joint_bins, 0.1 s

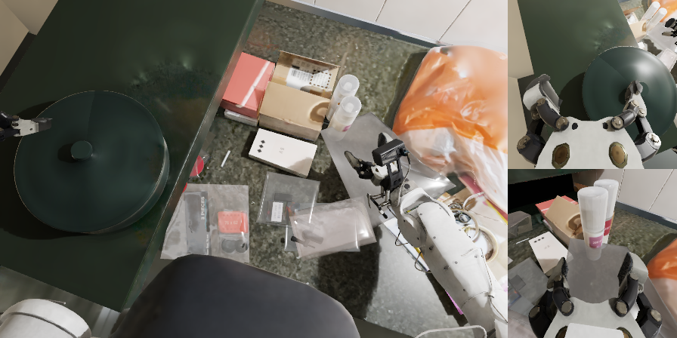R joints -17 -37 -11 -76 -19 -13 -20, 577 -183 118, 70 67 -22, 69 -72 0, 96. L joints 114 -31 -162 -116 -8 -17 -80, 352 457 417, 75 -30 -58, -35 -94 3, 120. Camera 184 -8 987, 27 8 -96, 29 -96 0

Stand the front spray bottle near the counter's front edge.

128 116 129 141 129 125 128 161 128 128 128 128 128 128 128 255
